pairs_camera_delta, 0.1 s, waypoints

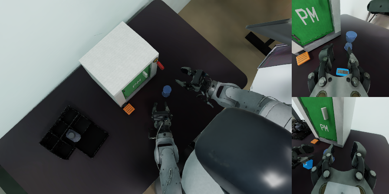R 157 -104 1214, -90 -40 18, 43 -88 18, 54. L 72 37 1265, -9 -91 40, 100 -9 2, 37. Camera 1334, 0 -19 -98

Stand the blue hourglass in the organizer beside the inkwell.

R: position x=+0 y=+0 z=+0 rotation rx=+0.1 ry=-0.1 rz=+0.0 grip=+1 | L: position x=+19 y=-9 z=+5 rotation rx=+0.0 ry=+0.1 rz=+0.9 grip=+1
